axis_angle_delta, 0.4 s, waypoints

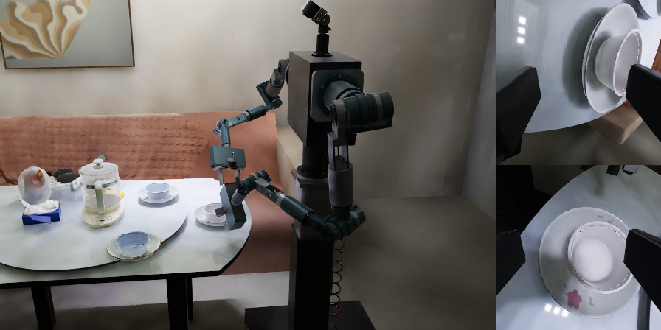R 339 -271 120, -3 67 -74, 91 32 25, 70. L 373 -65 61, 21 -65 -73, 20 -70 69, 60. Base. Head -10 55. Camera 465 1513 852, -11 -93 -34, -99 11 0

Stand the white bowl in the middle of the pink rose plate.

right position: 0.0 -0.3 0.1; rotation: -0.97 0.19 0.12 0.1; gripper: 7.0
left position: 0.0 0.0 0.0
base: 0.0 0.0 0.0
head: 0.1 -0.1
